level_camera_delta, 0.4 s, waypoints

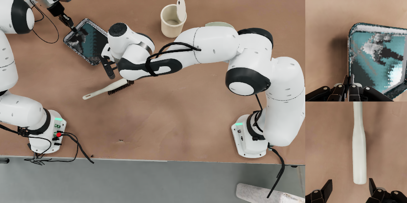R -117 1050 422, -2 99 -12, -46 10 88, 70. L -439 1133 749, 45 81 -37, 63 -58 -52, 6. Camera 1175, 1 96 27, 100 -1 0

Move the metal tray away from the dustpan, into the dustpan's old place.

R452508492503501498500 L496496496498501498494
